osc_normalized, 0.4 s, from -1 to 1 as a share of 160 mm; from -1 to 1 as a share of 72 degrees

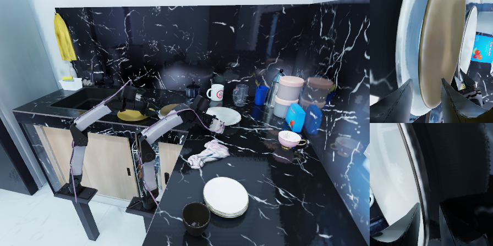R 312 -508 19, 62 -55 -56, -51 26 -82, 18. L 327 -191 56, 69 -62 -37, 18 -35 92, 27. Camera -626 -579 549, 85 20 -49, 23 -97 0

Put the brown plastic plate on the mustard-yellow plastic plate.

[-0.033, 0.010, 0.022, -0.001, 0.000, -0.001, 0.58, 0.046, -0.087, -0.057, -0.003, -0.003, 0.001, 0.39]
